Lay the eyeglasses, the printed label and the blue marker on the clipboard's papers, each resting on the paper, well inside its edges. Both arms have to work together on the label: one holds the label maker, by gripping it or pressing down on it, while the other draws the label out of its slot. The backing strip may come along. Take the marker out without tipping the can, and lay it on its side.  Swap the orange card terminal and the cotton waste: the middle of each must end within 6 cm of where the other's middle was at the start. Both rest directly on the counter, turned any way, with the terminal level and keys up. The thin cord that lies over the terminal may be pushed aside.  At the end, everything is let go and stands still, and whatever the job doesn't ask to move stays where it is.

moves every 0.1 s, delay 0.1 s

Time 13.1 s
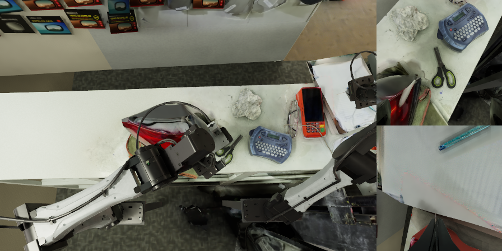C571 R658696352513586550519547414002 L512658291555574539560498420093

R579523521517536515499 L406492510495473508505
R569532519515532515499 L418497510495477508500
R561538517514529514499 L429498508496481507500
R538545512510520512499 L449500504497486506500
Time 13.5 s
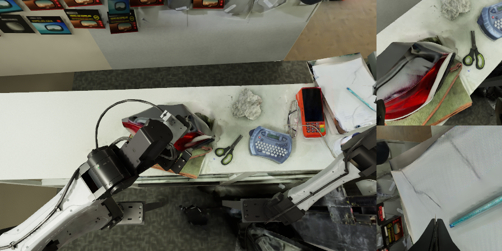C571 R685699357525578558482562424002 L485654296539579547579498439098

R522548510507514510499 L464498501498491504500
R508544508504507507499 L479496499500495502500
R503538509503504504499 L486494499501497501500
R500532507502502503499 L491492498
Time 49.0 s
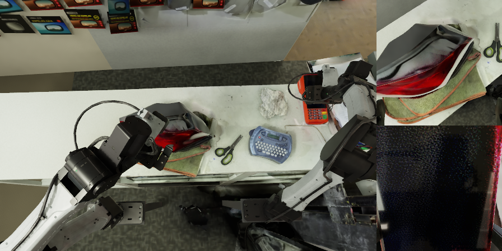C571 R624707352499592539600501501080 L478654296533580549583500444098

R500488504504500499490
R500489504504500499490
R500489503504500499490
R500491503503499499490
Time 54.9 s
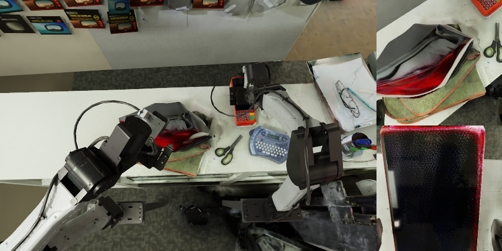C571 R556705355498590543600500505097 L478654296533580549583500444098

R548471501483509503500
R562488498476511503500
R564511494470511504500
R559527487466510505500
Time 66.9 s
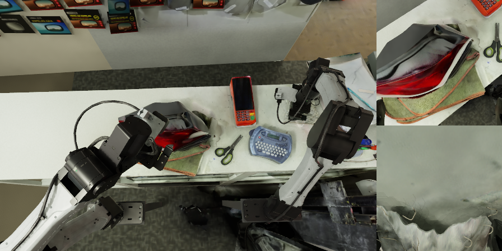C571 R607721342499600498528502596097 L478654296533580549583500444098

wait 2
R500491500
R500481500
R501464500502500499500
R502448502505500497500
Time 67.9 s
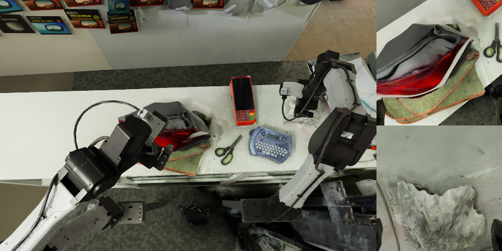C571 R609697340504600505530494595091 L478654296533580549583500444098

R541423462503519479480
R550441451497524476485
R558463440491528474477
R563475436489531472484
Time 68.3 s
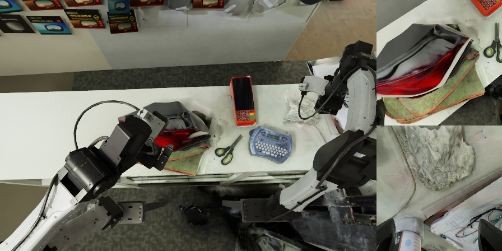C571 R623683327523597499548490587063 L478654296533580549583500444098

R563485436487530473479
R561490438487529474487
R552493450489523478487
R544497459490517482494
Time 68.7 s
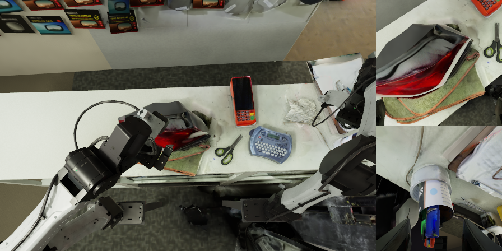C571 R639683310537590478567491574044 L478654296533580549583500444098

R531501474493510487500
R523504485495506491500
R515502494497503493500
R511499499499502494500
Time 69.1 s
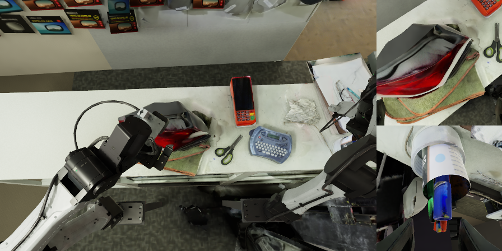C571 R645685303540586468572492569041 L478654296533580549583500444098

R508496500500501494500
R507495500500501494500
R507495500500501494500
R506495500500501495500
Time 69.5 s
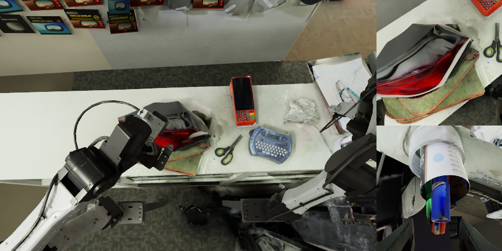C571 R646685303541586468572491569041 L478654296533580549583500444098

R505496500501501496500
R503497500501501497500
R502497500
R501497500
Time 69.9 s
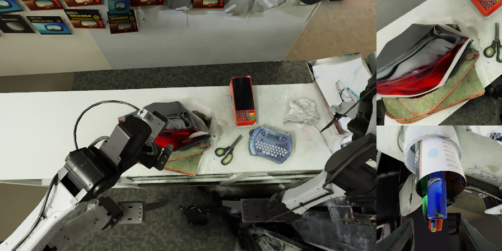C571 R647685303543584468572489568041 L478654296533580549583500444098

R500497500
R500498500
R499498500
R499498500
R499498500
R499498500
R499498500
R499498500
R504504496
R508511492
R511517490
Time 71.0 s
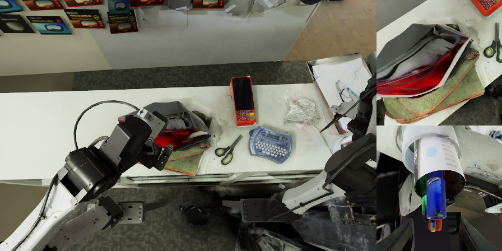C571 R648686302543584467573489567041 L478654296533580549583500444098

R514520492
R513517496
R512514499501497499500
R508508502501497499500
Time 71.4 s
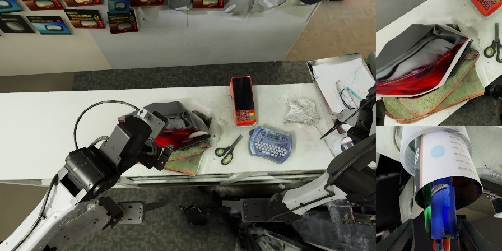C571 R651692298542584466574489566041 L478654296533580549583500444098

R506504504
R504501504
R502501502
R502501501
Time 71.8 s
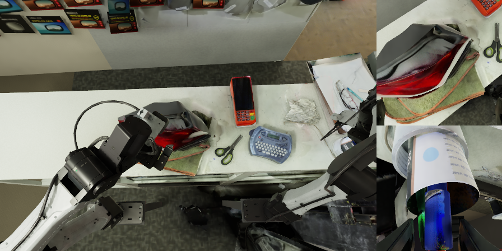C571 R652693299543584468573488567041 L478654296533580549583500444098

hold
hold
hold
R500501500500500500471
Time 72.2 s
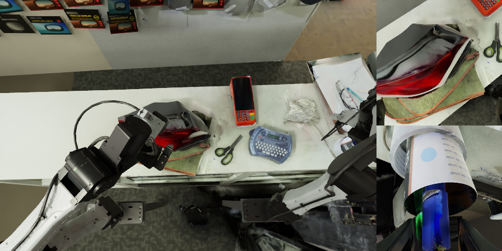C571 R652693299544584468572488568041 L478654296533580549583500444098

R500501500500500500471
R500501500500500500484
R499501500500500500490
R499501500500500500490
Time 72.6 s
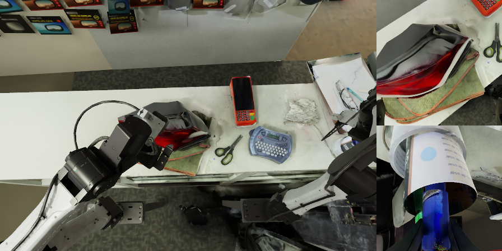C571 R652693299544584468572488568022 L478654296533580549583500444098

R499501500500500500490
R500492498
R500484497
R500471495
R500457494500498501490
R501444496500493501490
R499438496498488502490
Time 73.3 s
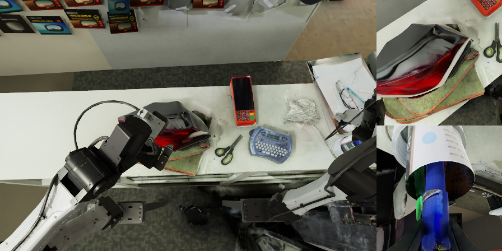C571 R654685298545584469571488569022 L478654296533580549583500444098

R496442496497485503490
R494450495495484504490
R493464495495487505490
R494473495496490504490
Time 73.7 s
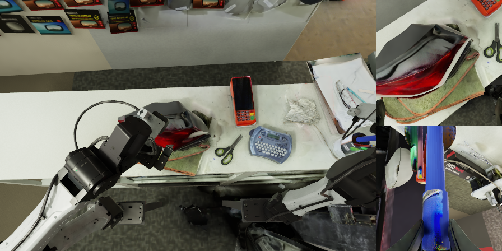C571 R654669298548583473561490578022 L478654296533580549583500444098

R495483496497494504490
R496489497499496503490
R497492498
R498494500
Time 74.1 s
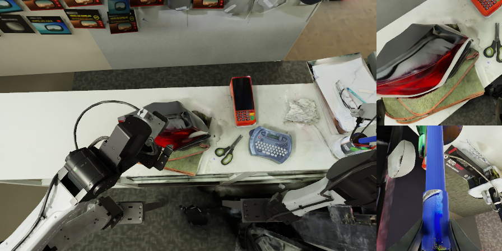C571 R653667297547584473558494582022 L478654296533580549583500444098

R498494500
R498493500
R499493500
R500494500
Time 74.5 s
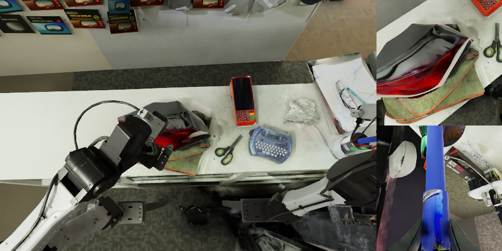C571 R653666297546585474557494582022 L478654296533580549583500444098

R500496500
hold
hold
hold
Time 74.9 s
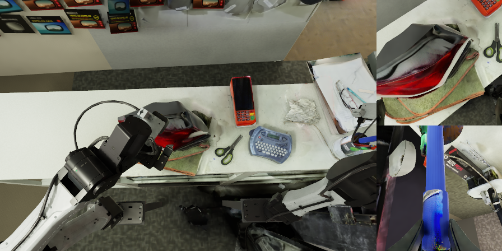C571 R653665297547585474557494582022 L478654296533580549583500444098

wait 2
R500498506504503498490
R500495511509507497490
R500492523517513495490
R500491531524519494490
R499495542530525494490
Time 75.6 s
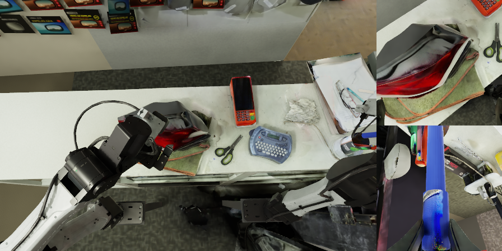C571 R654660301549585481563480575022 L478654296533580549583500444098

R498501549533528495490
R500507555535531497490
R502512558537533497490
R504515560538535498490
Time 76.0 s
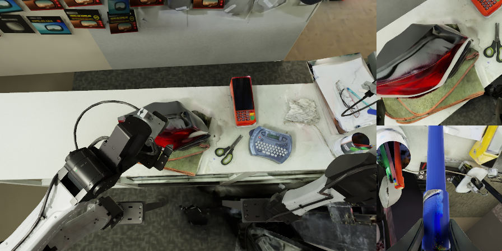C571 R652657315552586498579454541022 L478654296533580549583500444098

R504516562539536497490
R506517564540537497490
R506518566541537497490
R507521567542537498490
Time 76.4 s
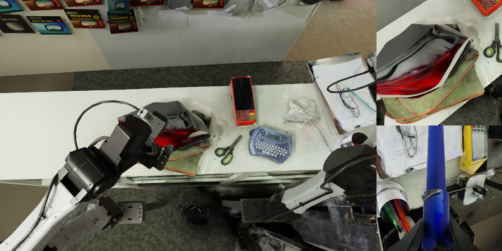C571 R651659329555583508583445502022 L478654296533580549583500444098

R508524567542538499490
R508529568541538500490
R508534568540539501490
R509537568540539501490
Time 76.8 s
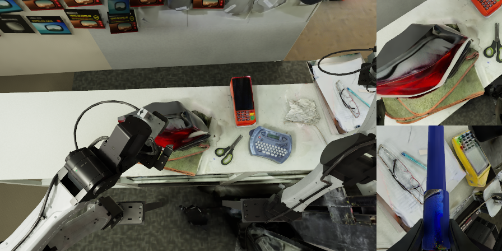C571 R651665346559579518577453456022 L478654296533580549583500444098

R510536568542540500490
R510543567542541499490
R510550567542541499490
R509564561537538499490
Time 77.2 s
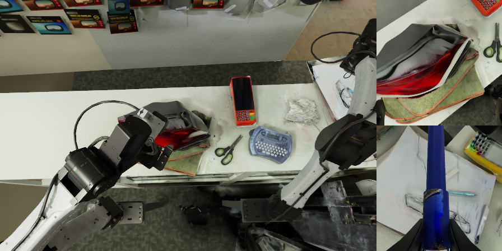C571 R651678364564574522555476420022 L478654296533580549583500444098

R508574554532534500490
R508574539523527500490
R508569528517521499490
R507554518512514498490
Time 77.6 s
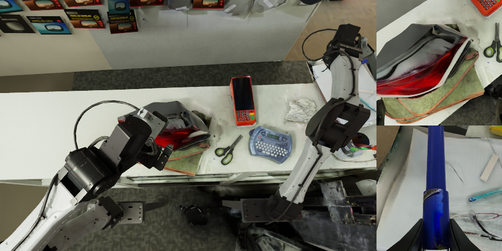C571 R652701375567572518533494406022 L478654296533580549583500444098

R506543514509510497490
R505532512507507496490
R503531508504505497490
R502528506502504497490
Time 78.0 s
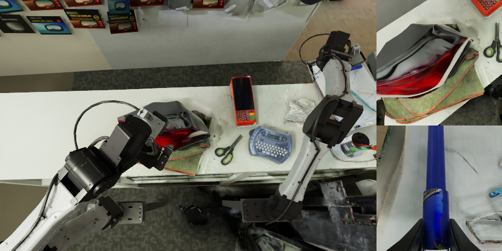C571 R653708378568571519527500404022 L478654296533580549583500444098

R500525504501503497490
R500523503501503497490
R500522503500502497490
R499522502499502498490
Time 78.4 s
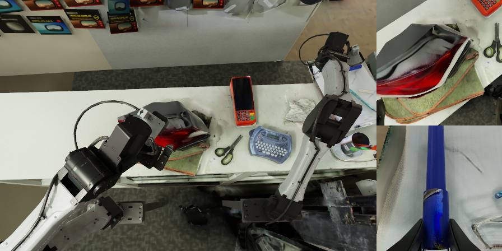C571 R653709378569570520526501403022 L478654296533580549583500444098

R499522501499502498490
R498521500
R499516500
R500508500
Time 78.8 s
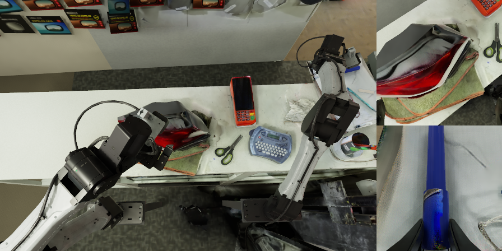C571 R653713379571568518524500403022 L478654296533580549583500444098

R499506499
R499505498
R499505498
R498505498
R498505498
R499505498
R498505498
R498505498
R498504498
R499504498
R499504498
R498503499
